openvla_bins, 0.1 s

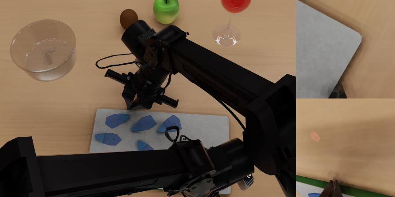R -41 19 796, -37 51 78, 89 42 14, 0. L 105 197 691, 18 41 89, 38 81 -45, 0. Camera 722, -4 -48 -88

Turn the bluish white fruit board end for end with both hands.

128 127 128 129 127 129 0 126 127 128 129 127 128 0
